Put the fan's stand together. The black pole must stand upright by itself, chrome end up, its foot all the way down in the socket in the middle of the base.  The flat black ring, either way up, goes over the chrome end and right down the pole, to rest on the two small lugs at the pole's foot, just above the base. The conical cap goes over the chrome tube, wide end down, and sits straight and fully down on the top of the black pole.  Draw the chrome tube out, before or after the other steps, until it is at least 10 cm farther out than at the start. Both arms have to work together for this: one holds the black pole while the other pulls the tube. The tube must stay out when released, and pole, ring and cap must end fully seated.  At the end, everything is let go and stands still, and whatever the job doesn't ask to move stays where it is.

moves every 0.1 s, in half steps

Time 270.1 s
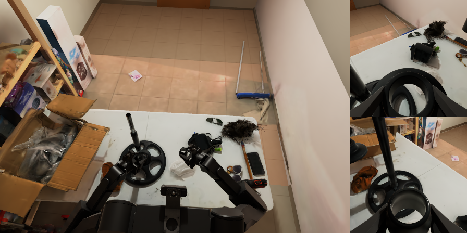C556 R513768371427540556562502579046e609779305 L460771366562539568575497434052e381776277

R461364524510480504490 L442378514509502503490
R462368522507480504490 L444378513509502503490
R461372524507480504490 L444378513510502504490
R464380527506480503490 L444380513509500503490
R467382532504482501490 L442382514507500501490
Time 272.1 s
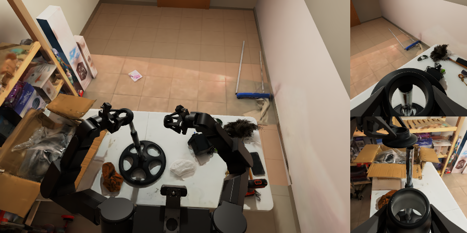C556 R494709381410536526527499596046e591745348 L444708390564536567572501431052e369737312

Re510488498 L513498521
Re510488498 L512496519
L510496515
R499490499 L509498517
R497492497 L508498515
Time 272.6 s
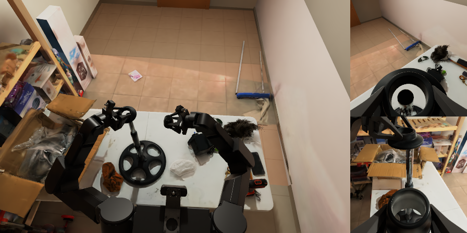C556 R494710381410536526527499596046e593744347 L447708393564536567572501431052e371738317

R499496499 L509498517
L506496511
L503496508
L500496506
L497496506
L497498506
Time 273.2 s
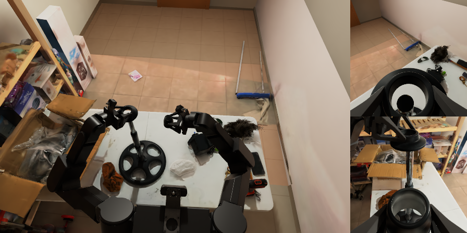C556 R494709381410536526527499596046e593743348 L449708395564536567572501431052e373738319

L497498506
L500496503
hold
hold
hold
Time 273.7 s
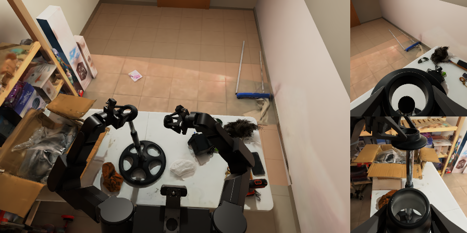C556 R494709381410536526527499596046e593743348 L449708395564536568572501431052e373738319

hold
L499504501
L497506503
L496514504
L496518504
L496524502
L497524500
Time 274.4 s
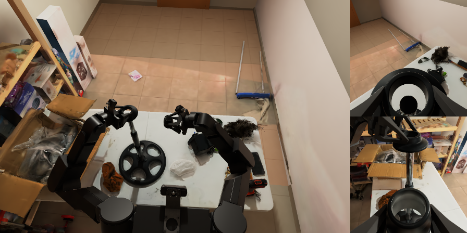C556 R494709381410536526527499596046e593743348 L448710396565535568572500431052e373739319

L496516499
L497516497
L497518497
L498520496
L497514494
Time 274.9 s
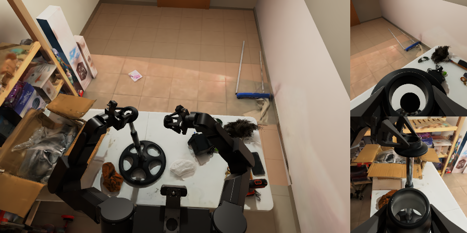C556 R494709381410536526527499596046e593743348 L448713397565535568572499431052e373741318

L498506493
L497502494
L497504494
L497504494
L497504494
L498502496
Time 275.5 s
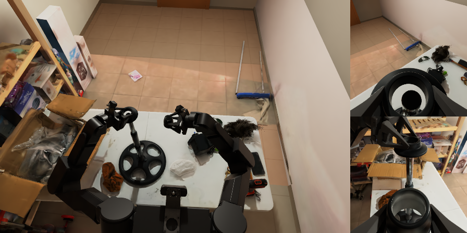C556 R494709381410536526527499596046e593743348 L448714397564536568573499431052e372741317

L501500496
L501500496
hold
hold
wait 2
L500526500503500497490
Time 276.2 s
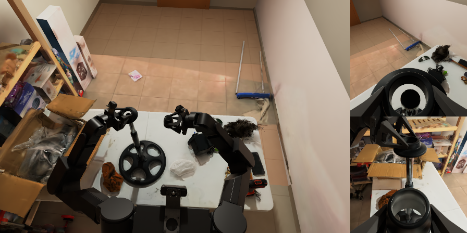C556 R494709381410536526527499596046e593743348 L448714397565534568573500431052e372742316

L501552499505500494490
L498580496504500493490
L497578492507502490490
L494556492504500493490
L491560495504498493490
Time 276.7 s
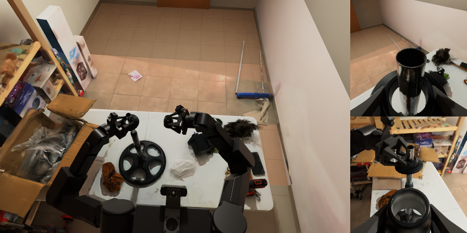C556 R494709381410536526527499596046e593743348 L447730396567525570573500431052e371750306

L493556493512500490490
L493564493505500491490
L493570496503500491490
L489562500510498487490
L486564503504496487490
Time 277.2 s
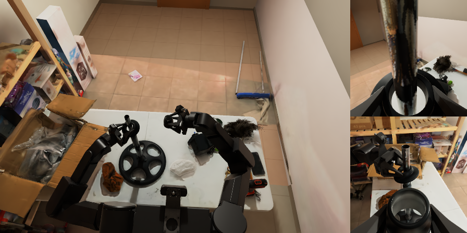C556 R494709381410536526527499596046e593743348 L447743392569511571571503430052e371756297

L487572507495496490490
L489560509501496493490
L488556510500496494490
L492560509494496495490
L492554512
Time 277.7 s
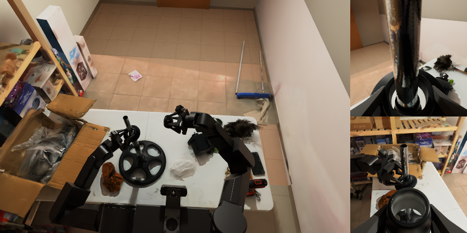C556 R494709381410536526527499596046e593743348 L446754392569507572572502431052e373762293

L495552509
L499550513483498509490
L505548518472498521490
L511530521474500522490
L509516522477498522490
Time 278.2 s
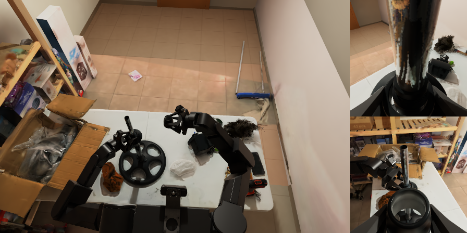C556 R494709381410536526527499596046e593743348 L447766394566530569572501431052e374763296

L505540515486494512490
L507560507496494502490
L504586501493492499490
L506596500491490497490
L499592504493488499490
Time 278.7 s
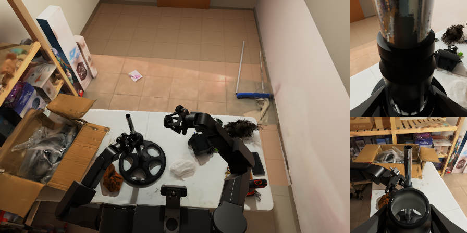C556 R494709381410536526527499596046e593743348 L448778395560534573576503435052e377767296

L499590504494490497490
L500594503494490497490
L500596503491488497490
L501596501491488497490
L501594501494490497490
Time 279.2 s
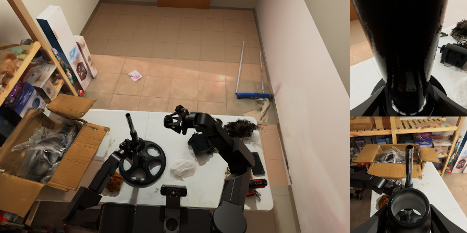C556 R494709381410536526527499596046e593743348 L448794396555533577581503441052e382775293

L500598500493490499490
L497600500493488499490
L500598500494488497490
L501598499491488497490
L501598499491490497490
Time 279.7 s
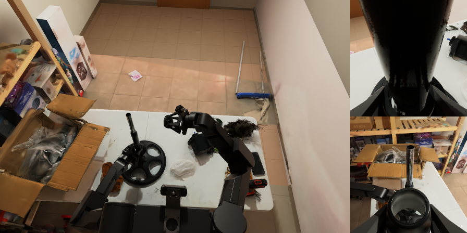C556 R494709381410536526527499596046e593743348 L448814397548533581586502448052e389783291

L501598499493490499490
L500600497493488502490
L501600496493488499490
L503596494493490499490
L498588496492490500490
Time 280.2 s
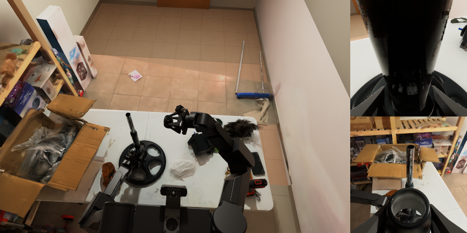C556 R494709381410536526527499596046e593743348 L448831397542533585589502455052e396789291

L501572496493492499490
L503556500494494500490
L504550498494496500490
L504538501
L504532501
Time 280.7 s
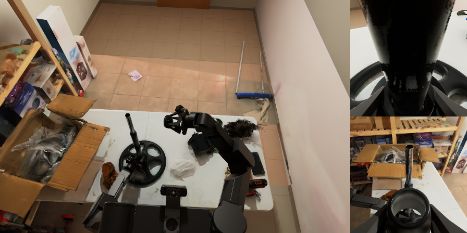C556 R494709381410536526527499596046e593743348 L447842396539534586591501459052e400792291

L503528503497498500490
L504530501
L504530501
L504530501
L504528501
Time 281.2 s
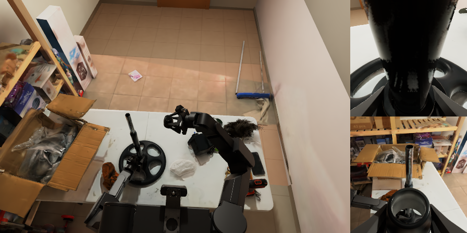C556 R494709381410536526527499596046e593743348 L447846396538534586591501459052e402793292

L504524501
L504518501
L504514501
L504512501
L504512501
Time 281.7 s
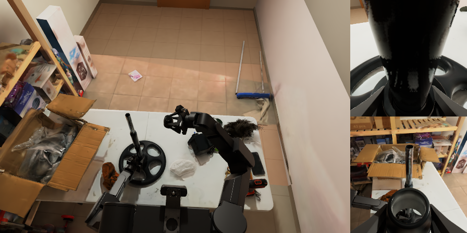C556 R494709381410536526527499596046e593743348 L447848396538535586591500460052e402793292

L504508501
L504504501
L503500503
L503498503
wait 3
R471496508 L501498501500498500514
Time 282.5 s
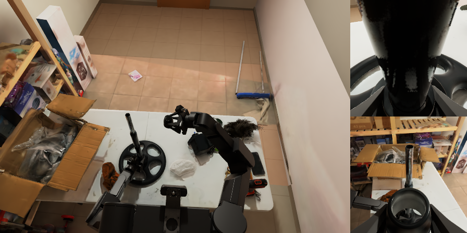C556 R494709381410536526527499596046e592743348 L448848396538536585591500460052e403793293

R442494517 L501498501500500500513
R431494520 L504498498501500499512
R424496516
R429498526
R431498523
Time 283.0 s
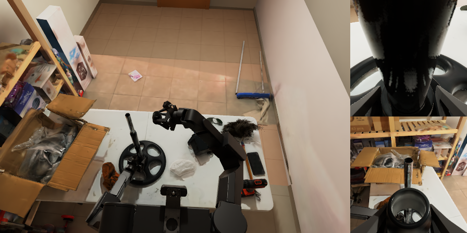C556 R479707386410535526527498596046e581739354 L448848396538535586592500460063e403793292

R428498520 L489492476500500500505
R427498525 L479482453500500500505
R431498523 L477476443
R430500522e434490517 L464474442
R431504523e437490515 L470466453
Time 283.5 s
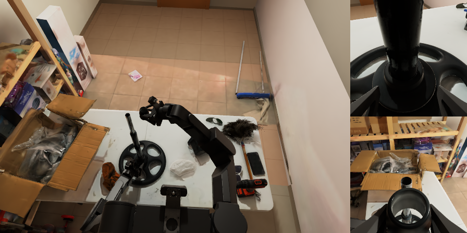C556 R464706391410535526528499596046e568735359 L445846386538536585591500459067e398792283

R433504519 L475464457
R456502511 L484476471
R466504512 L484480476501500499508
R466506512 L485478478501500499508
R462508508 L481482474500500500505
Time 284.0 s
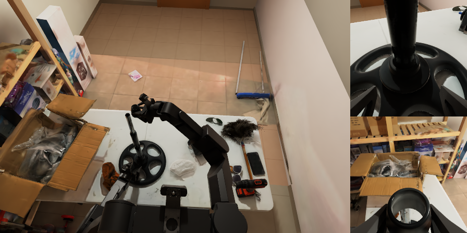C556 R455706394410535526528500596046e560733360 L442842379538535585591500459073e394789276

R465504505e482474505 L484486476
R472504506e490472505 L487486485
R479506505 L487484488
R482506508 L487486488
R479508505 L488488486
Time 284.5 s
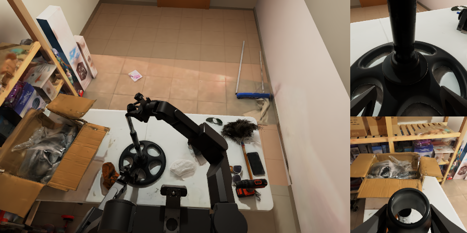C556 R450707396410535526528499596046e558729361 L440840375539536585591500459074e392787272

R475504501 L488488486
R479502499e492476503 L487488490
R484502499e497478503 L489492495
R494506500 L491494497
R497506503 L494494497
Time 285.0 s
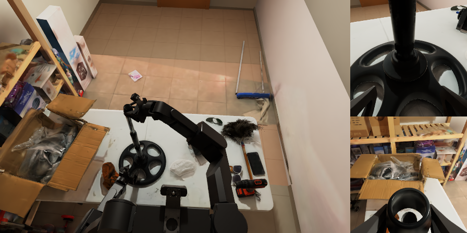C556 R447706395410535525526499596046e556726362 L439840374538536585591500459074e391786271

R497506503 L493494499
R497506503 L493494499
R497506503 L494494500
R497506503 L499496499
R499504501
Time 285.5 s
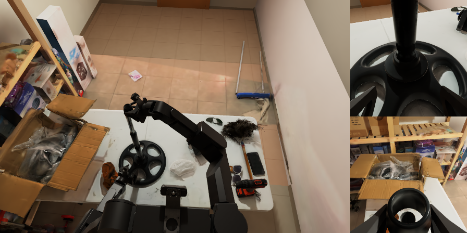C556 R447707395410536525527499596046e556726362 L439839373538535585591500459074e390785271

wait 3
R496502499
R492502500
R490506502
R487510499
R489514495e501490501
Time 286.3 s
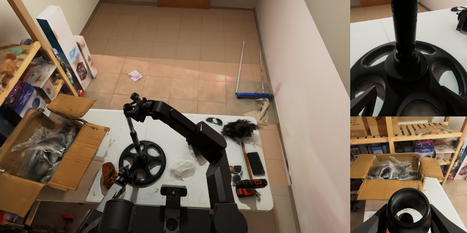C556 R446708396410535526528499596046e556725362 L439839373538536585591500459074e390785271

R491518495e506490500
R498520496
R504506498
R506508500
R506508500
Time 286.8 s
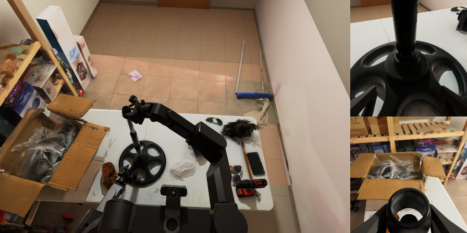C556 R444711396410536525527500596046e555725362 L438839373538536585591500459074e390785271

R504504498
R504504498
R504504498
R503504500
R504504501
R503504500
R503502500
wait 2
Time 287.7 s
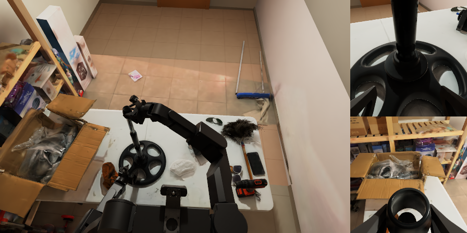C556 R445712396410536526527500596046e556725362 L438839373538536585591500459074e390785271

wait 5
R500524500
R500548500
R503568500
R501566499
R504562498
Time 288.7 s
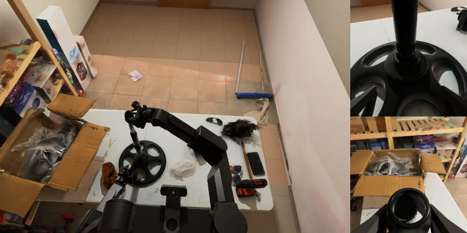C556 R445723397410535526528500596046e558733360 L438839373538535585591500459074e390785271

R507570498500500503490
R508554500
R510558498499500501490
R507556498
R507556496499498501490
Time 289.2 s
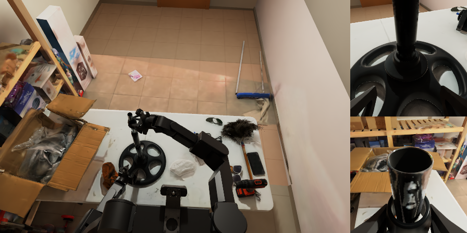C556 R447738396409533527528499596046e561742358 L438839373538535585591500459074e390785271

R510566501499500501490
R510564504
R507550501
R504542504
R500532506
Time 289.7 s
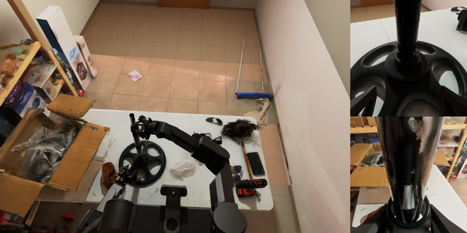C556 R448748396408531526527498596046e563749356 L438839373538535585591500459074e390785271

R500546506
R502558507
R497558511496502496490
R492550512496502493490
R493532510496504493490
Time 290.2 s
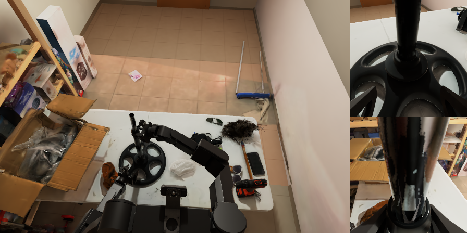C556 R448758396409532526527499596046e563752354 L438839373538535585591500459074e390785271

R490528507497502494490
R483526500497500494490
R482530502496500493490
R483520500
R489516503
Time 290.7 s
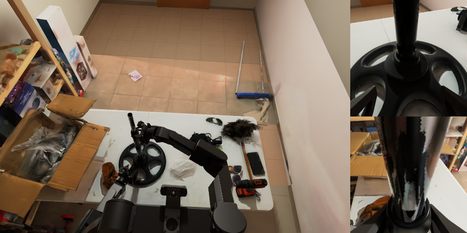C556 R446763396411537526527499596046e561753354 L438839373538535585591500459074e390785271

R493518504
R493522502
R494524503
R494522503
R494516503
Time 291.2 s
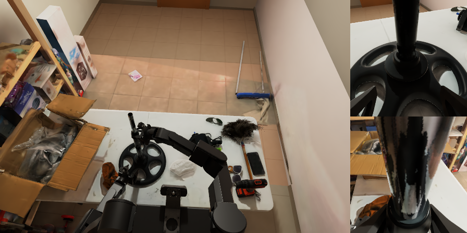C556 R446766396410536526527499596046e560754354 L438839373538535585591500459074e390785271

R494514503
R494512503
R494512503
R494512503
R494512503
R497512503
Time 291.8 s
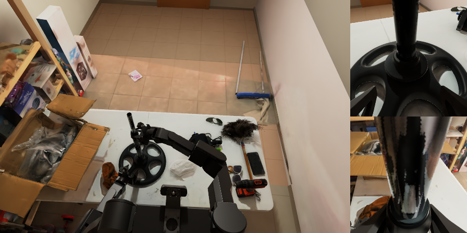C556 R445766396410536525527499596046e560754354 L438839373538535585591500459074e390785271

R500512503
R503512503
R503510503
R501510501
R500508500
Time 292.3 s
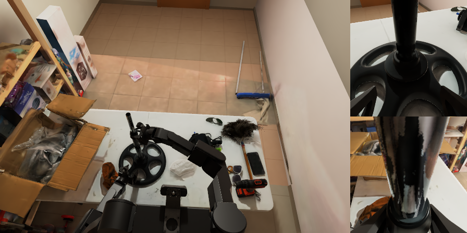C556 R444766396410536525527500596046e559754354 L438839373538535585591500459074e390785271

R501508499
R503506500
R503506500
R501506499
R503506500
R503506500
R503506500
R503506500
R503506500
R501506499500502497523
R503506500500502497523
R501506496501500499521
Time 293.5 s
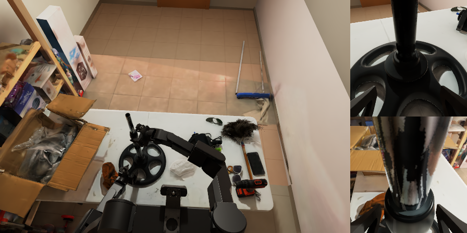C556 R444770395411539525527500596065e559754354 L438839373538535585591500459074e390785271

R499480501503500506500
R500474506
R502478504
R501484501
R530478495501500501505
R555470486501500501505
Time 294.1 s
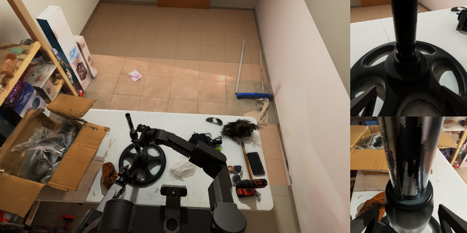C556 R448770395412540525527499596070e561755353 L438839373538535585591500459074e390785271

R569466482
R545476482
R528478477500496506500
R525482477
R523484475
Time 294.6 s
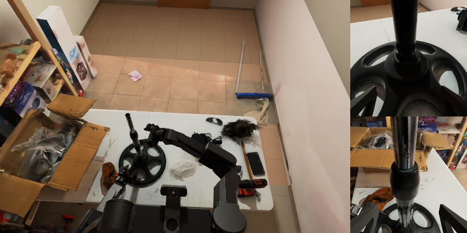C556 R459764393411538527528498596071e573754351 L438839373538535585591500459074e390785271

R528494485
R519496482
R511494483
R509494484
R511496486
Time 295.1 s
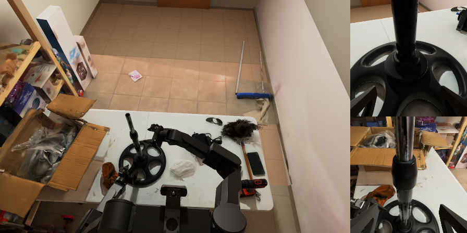C556 R464763392411538527528498596071e578754350 L438839373538535585591500459074e390785271

R512496487e511516488
R511496486e511516488
R505498489
R503500489
R498500490
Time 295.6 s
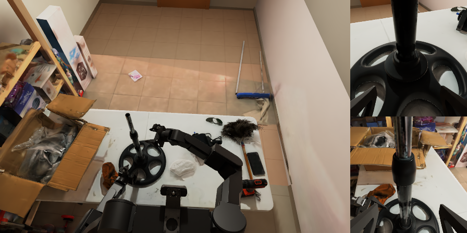C556 R466762391411538527528498596071e580755349 L438839373538535585591500459074e390785271

R497500489
R497500492
R497502492
R497502494
R497500494
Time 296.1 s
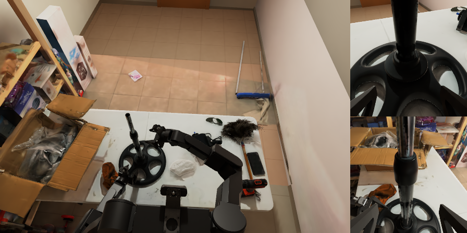C556 R466763391411538526528499596071e580756348 L438839373538535585591500459074e390785271

R498498496
hold
hold
hold
hold
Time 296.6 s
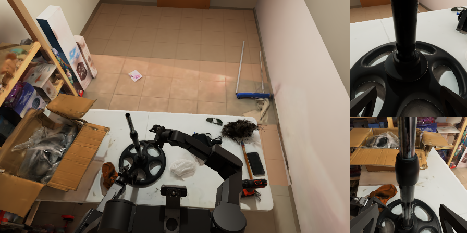C556 R466762390411537526528499596071e580756348 L438839373538535585591500459074e390785271

hold
hold
hold
hold
hold
